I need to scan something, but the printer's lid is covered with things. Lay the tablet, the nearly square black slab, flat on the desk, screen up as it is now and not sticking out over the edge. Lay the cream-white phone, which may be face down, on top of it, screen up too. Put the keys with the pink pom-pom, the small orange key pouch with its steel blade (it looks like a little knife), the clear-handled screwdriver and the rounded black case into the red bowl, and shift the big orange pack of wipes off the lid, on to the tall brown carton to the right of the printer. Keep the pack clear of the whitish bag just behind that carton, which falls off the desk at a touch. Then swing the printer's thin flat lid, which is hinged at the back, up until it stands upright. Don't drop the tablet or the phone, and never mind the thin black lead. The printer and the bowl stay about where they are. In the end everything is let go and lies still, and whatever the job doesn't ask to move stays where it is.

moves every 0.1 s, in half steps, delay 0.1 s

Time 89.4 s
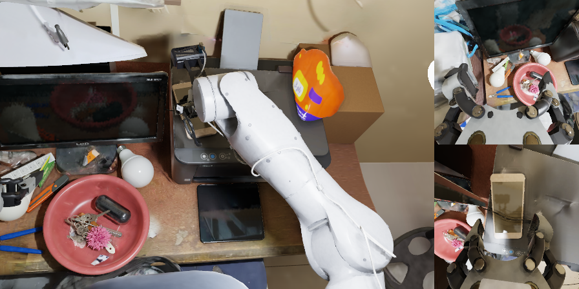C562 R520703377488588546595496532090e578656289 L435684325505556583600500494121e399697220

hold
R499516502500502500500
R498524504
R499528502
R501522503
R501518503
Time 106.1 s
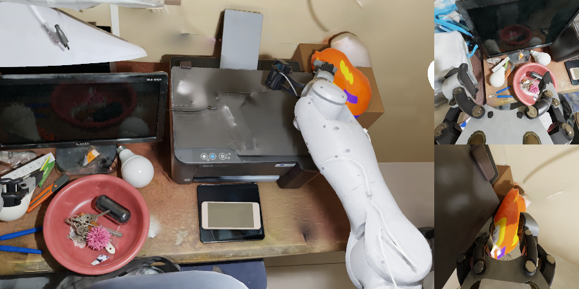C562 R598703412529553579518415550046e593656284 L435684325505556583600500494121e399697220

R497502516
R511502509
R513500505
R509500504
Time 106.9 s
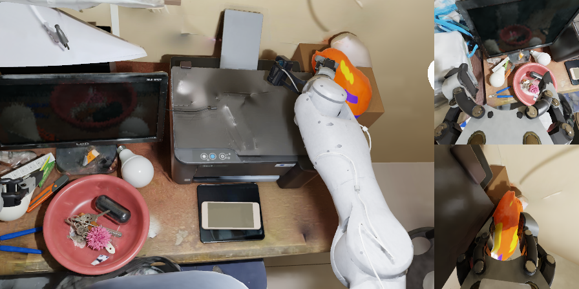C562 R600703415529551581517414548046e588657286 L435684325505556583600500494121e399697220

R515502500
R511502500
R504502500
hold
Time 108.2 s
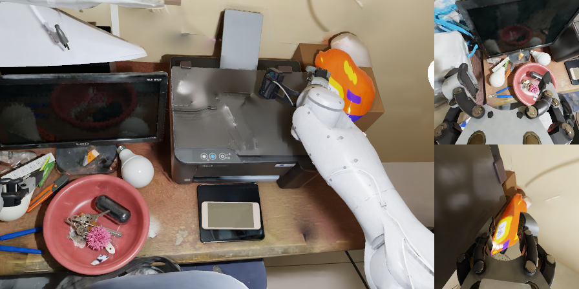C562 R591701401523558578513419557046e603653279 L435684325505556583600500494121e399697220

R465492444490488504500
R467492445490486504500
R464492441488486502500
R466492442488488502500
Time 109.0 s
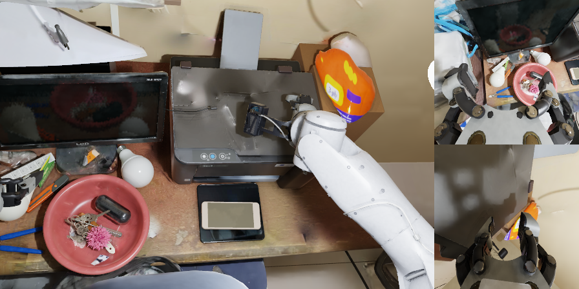C562 R576702377507572569503431572049e616652269 L435684325505556583600500494121e399697220

R464496441488488502500
R464492446490486502500
R467494449490488502500
R473494456492490503500
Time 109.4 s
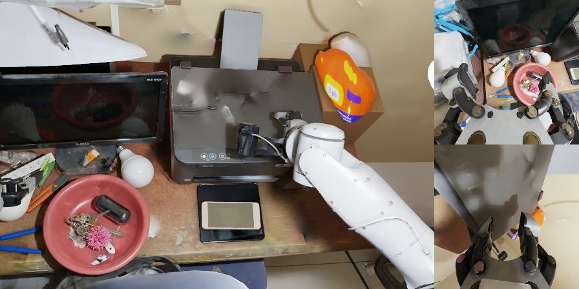C562 R570702365501579562497438579049e619651265 L435684325505556583600500494121e399697220

R474494463495490502500
R482496471496494500500
R486496481497496501500
R492504494
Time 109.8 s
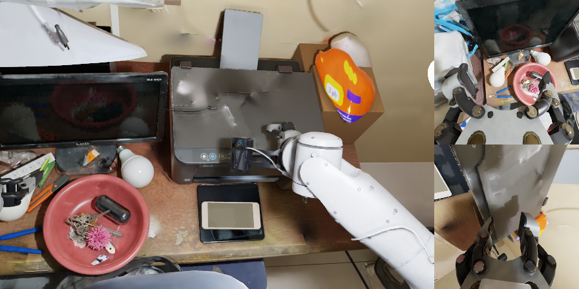C562 R566703358497581559494441581049e621651264 L435684325505556583600500494121e399697220

R496510500
R496516500497498501500
R496514500
R496512500
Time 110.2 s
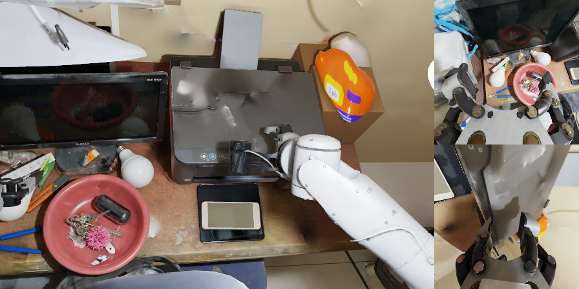C562 R565705358496581558493442581049e621651263 L435684325505556583600500494121e399697220

R496512500
R496512500
R495512502
R496508500
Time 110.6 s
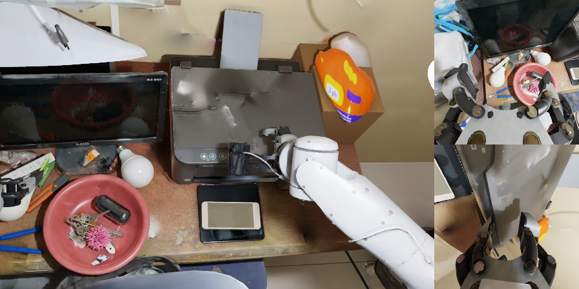C562 R565707358496581558493442581049e620652264 L435684325505556583600500494121e399697220

R496502500
hold
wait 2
R497502501
hold
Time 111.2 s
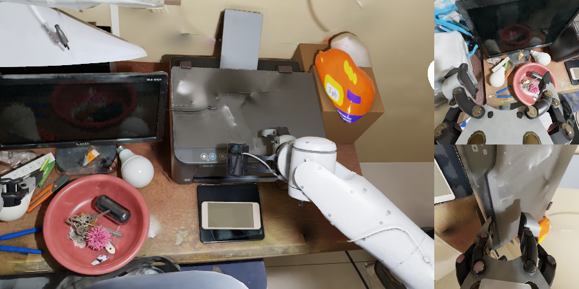C562 R565707358496581558493442581049e620652264 L435684325505556583600500494121e399697220

R500506500
R500506500
R500506500
R500506500
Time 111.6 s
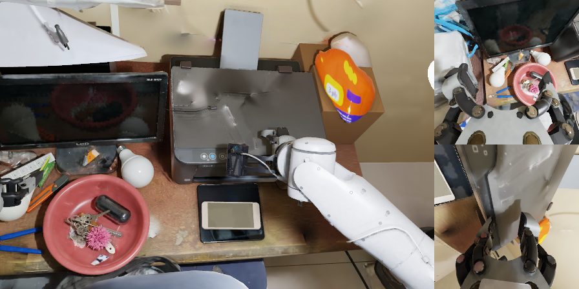C562 R565708358496581558493442581049e620652264 L435684325505556583600500494121e399697220

R500508500
R499510497
R500500500
hold
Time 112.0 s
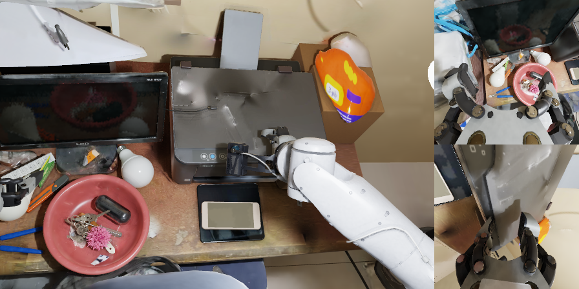C562 R565708359496581558493441581049e620652264 L435684325505556583600500494121e399697220

hold
hold
hold
R499500502
R498500504
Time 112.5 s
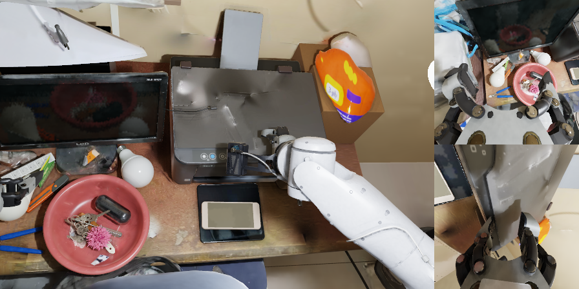C562 R565708359496581558493442581049e620652264 L435684325505556583600500494121e399697220

R500500504
R500500504
R500500504
R500500506
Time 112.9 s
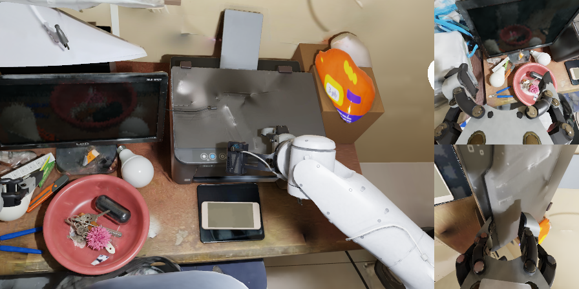C562 R565708359496582558493442581049e620652265 L435684325505556583600500494121e399697220

R500500506
R500500500
hold
hold
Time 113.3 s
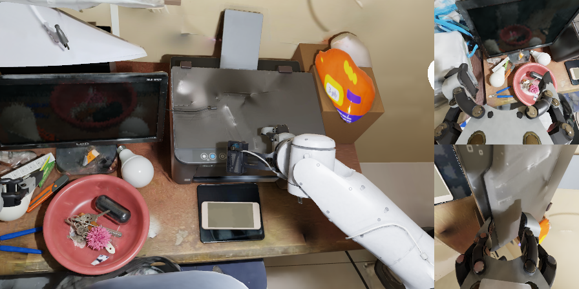C562 R565708359496582558493442581051e619652265 L435684325505556583600500494121e399697220

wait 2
R500498504
R499498508
R499496508
R499492508
R498490506
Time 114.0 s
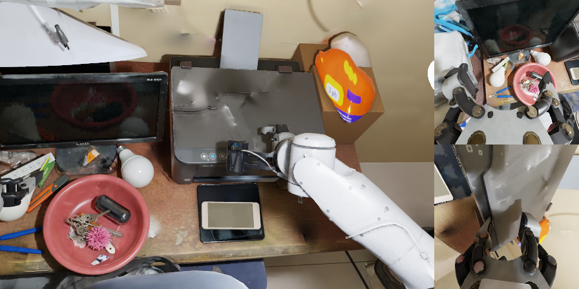C562 R565708360496582557493443582052e619652265 L435684325505556583600500494121e399697220

R498486506
R500480506
R499476508
R499476508
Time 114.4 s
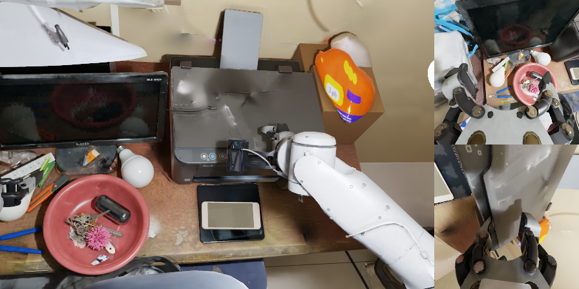C562 R565707360496582557493443582051e619651265 L435684325505556583600500494121e399697220

R499474508
R499472508
R499472508
R499480497512500503500
